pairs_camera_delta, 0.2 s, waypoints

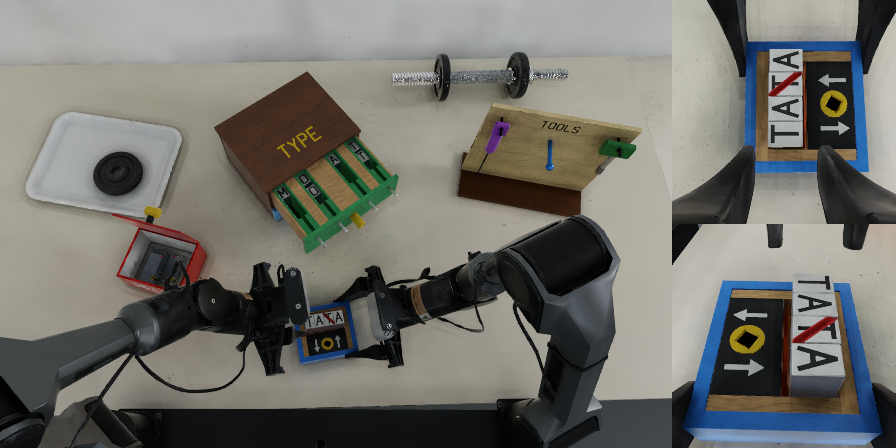R 21 174 843, -81 37 46, -20 -90 38, 88. L -65 155 795, 49 25 84, 17 91 -37, 36. Camera 865, 1 -38 -92

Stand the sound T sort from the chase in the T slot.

R: position x=+6 y=+3 z=+11 rotation rx=+0.6 ry=+2.3 rz=-0.9 grip=-12 | L: position x=+9 y=+5 z=+14 rotation rx=+0.2 ry=-0.2 rz=-1.0 grip=+1
